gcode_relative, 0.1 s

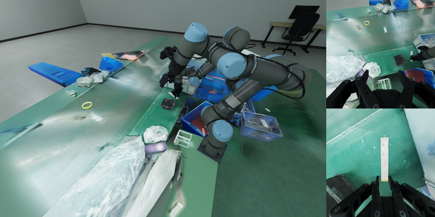R 503 -42 29, 0 0 -100, -26 -97 0, 31. L 374 338 424, 47 -1 -88, -2 -100 0, 88. Camera 28 829 803, 43 -58 -70, -80 -60 0

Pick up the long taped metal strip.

T1 G91 G1 X0.4 Y-1.1 Z-2.0 A0.0 B0.0 C0.0 S31.7
